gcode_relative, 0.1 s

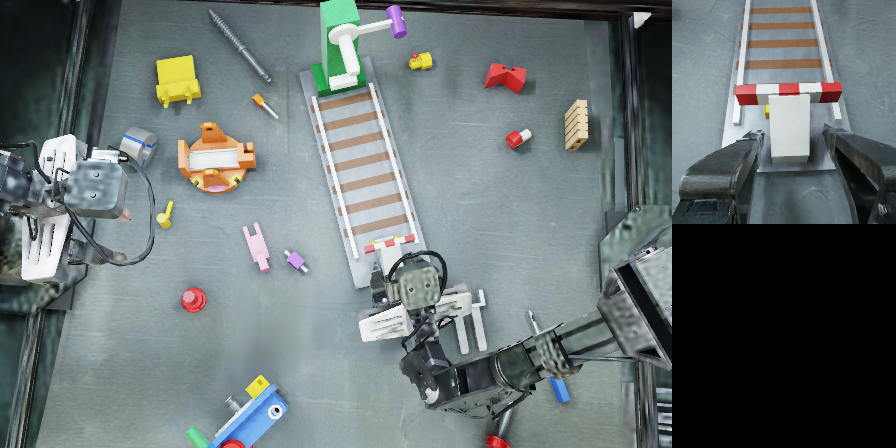R -5 -73 29, 83 25 -49, 29 -96 2, 44. L -25 259 216, -6 -48 -87, 100 4 -8, 41. Camera -184 7 948, 25 1 -97, 5 -100 1

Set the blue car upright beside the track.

T1 G91 G1 X-9.7 Y0.7 Z6.0 A-0.6 B1.1 C2.1 S43.7
T2 G91 G1 X-8.1 Y4.1 Z-1.0 A0.0 B3.7 C1.3 S39.0
